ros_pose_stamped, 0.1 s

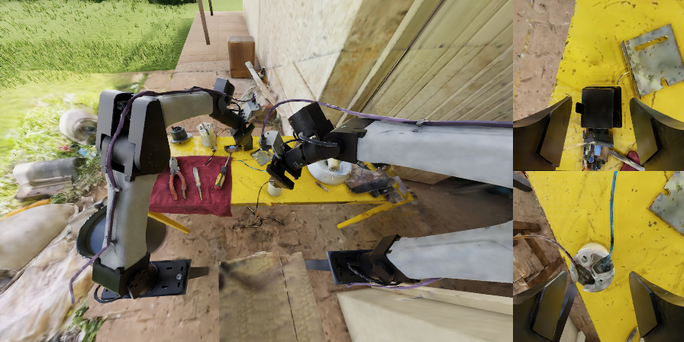R 268 -73 99, 21 56 -81, 93 -37 -1, 73. L 492 32 59, 17 -70 -70, -97 -24 0, 67. Camera 18 24 515, 54 -5 -84, -5 -100 2
right_pose: {position: {x: 0.2684, y: -0.0733, z: 0.0991}, orientation: {x: -0.787, y: -0.533, z: -0.254, w: 0.181}}
right_gripper: {position: 0.0734}
left_pose: {position: {x: 0.4924, y: 0.0322, z: 0.0593}, orientation: {x: 0.725, y: -0.568, z: 0.307, w: 0.239}}
left_gripper: {position: 0.0673}

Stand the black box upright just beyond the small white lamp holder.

right_pose: {position: {x: 0.2623, y: -0.0793, z: 0.1243}, orientation: {x: -0.787, y: -0.533, z: -0.253, w: 0.181}}
right_gripper: {position: 0.0732}
left_pose: {position: {x: 0.4925, y: 0.0331, z: 0.0594}, orientation: {x: 0.726, y: -0.568, z: 0.305, w: 0.241}}
left_gripper: {position: 0.0676}
